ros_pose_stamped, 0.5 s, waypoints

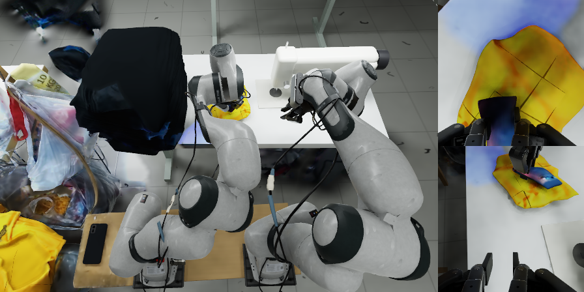R 439 -295 880, 21 47 -86, 97 -17 15, 30. L 538 -88 810, 13 -11 -99, 64 77 0, 30. Camera -149 -38 1696, 48 1 -88, -2 -100 -2
right_pose: {position: {x: 0.4393, y: -0.2951, z: 0.8796}, orientation: {x: -0.725, y: -0.635, z: -0.243, w: 0.109}}
right_gripper: {position: 0.0302}
left_pose: {position: {x: 0.5383, y: -0.0877, z: 0.8096}, orientation: {x: 0.340, y: 0.936, z: -0.031, w: 0.081}}
left_gripper: {position: 0.0303}

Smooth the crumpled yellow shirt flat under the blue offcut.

right_pose: {position: {x: 0.4394, y: -0.2944, z: 0.8790}, orientation: {x: -0.725, y: -0.635, z: -0.243, w: 0.109}}
left_pose: {position: {x: 0.5394, y: -0.0884, z: 0.8018}, orientation: {x: 0.341, y: 0.937, z: -0.029, w: 0.076}}
left_gripper: {position: 0.0000}
